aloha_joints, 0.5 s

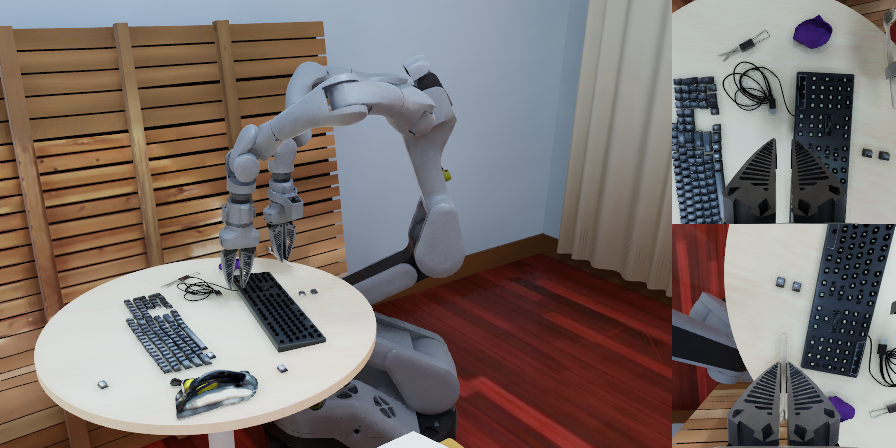R joints 35 8 -114 -89 51 -50 48, 242 141 55, 1 1 -100, 84 54 1, 9. L joints -56 56 148 -105 -60 47 -33, 355 338 63, 10 -3 -99, -89 -45 -8, 27. Base. Camera 102 1923 809, -1 -94 -34, -100 1 0
[-0.986, 0.979, 2.578, -1.831, -1.044, 0.818, -0.583, 0.22, 0.611, 0.133, -1.993, -1.562, 0.883, -0.870, 0.839, 0.08, 0.000, 0.000, 0.000]

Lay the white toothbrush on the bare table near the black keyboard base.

[-0.827, 0.884, 2.468, -1.519, -0.992, 0.714, -0.713, 0.23, 0.483, 0.220, -1.915, -1.518, 0.996, -1.109, 0.671, 0.03, 0.000, 0.000, 0.000]
